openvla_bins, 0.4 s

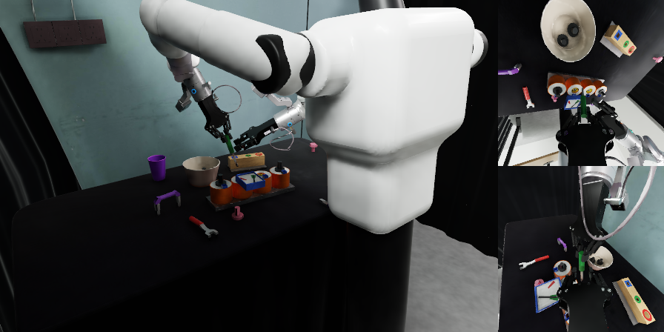R -34 -69 1079, -86 47 18, -10 -50 86, 32. L -71 -88 1064, 46 83 31, 61 -56 56, 15. Camera 525, -1 -92 -39

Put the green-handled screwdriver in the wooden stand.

118 133 130 127 127 127 111 128 128 128 128 128 128 0
